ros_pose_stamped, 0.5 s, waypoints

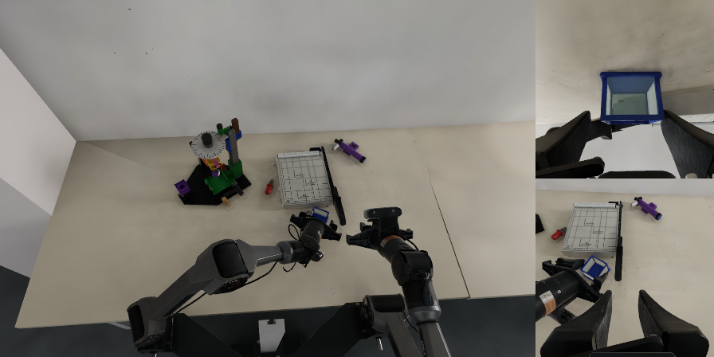R 198 -290 189, 70 4 -72, 4 -100 -1, 26. L 305 -194 13, 68 -36 -64, 47 88 0, 74. Camera -130 5 992, 53 -3 -85, -6 -100 0
right_pose: {position: {x: 0.1984, y: -0.2899, z: 0.1890}, orientation: {x: -0.926, y: -0.015, z: -0.377, w: 0.013}}
right_gripper: {position: 0.0264}
left_pose: {position: {x: 0.3053, y: -0.1943, z: 0.0134}, orientation: {x: 0.219, y: 0.878, z: -0.101, w: 0.413}}
left_gripper: {position: 0.0736}

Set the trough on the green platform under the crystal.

right_pose: {position: {x: 0.1984, y: -0.2900, z: 0.1889}, orientation: {x: -0.926, y: -0.015, z: -0.377, w: 0.013}}
left_pose: {position: {x: 0.3153, y: -0.1974, z: 0.0047}, orientation: {x: 0.214, y: 0.880, z: -0.102, w: 0.411}}
left_gripper: {position: 0.0742}
